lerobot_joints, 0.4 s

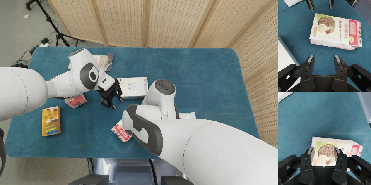R joints 16 5 9 -148 25 148 83, 373 -43 91, -15 19 -97, -81 54 23, 42. L joints 23 26 -32 -124 -17 125 83, 459 95 88, -37 -40 -84, -81 58 9, 43. Camera 223 -28 847, 37 1 -93, 2 -100 0
{"right_j1.pos": 16.0, "right_j2.pos": 5.2, "right_j3.pos": 9.0, "right_j4.pos": -148.3, "right_j5.pos": 24.8, "right_j6.pos": 148.0, "right_j7.pos": 82.8, "right_grip.pos": 49, "left_j1.pos": 23.3, "left_j2.pos": 25.6, "left_j3.pos": -31.7, "left_j4.pos": -124.3, "left_j5.pos": -16.9, "left_j6.pos": 125.3, "left_j7.pos": 83.4, "left_grip.pos": 50}

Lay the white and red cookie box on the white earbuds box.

{"right_j1.pos": 18.3, "right_j2.pos": 1.5, "right_j3.pos": 11.5, "right_j4.pos": -155.5, "right_j5.pos": 31.0, "right_j6.pos": 152.9, "right_j7.pos": 88.1, "right_grip.pos": 49, "left_j1.pos": 24.7, "left_j2.pos": 22.9, "left_j3.pos": -34.2, "left_j4.pos": -130.6, "left_j5.pos": -18.8, "left_j6.pos": 129.5, "left_j7.pos": 91.0, "left_grip.pos": 50}
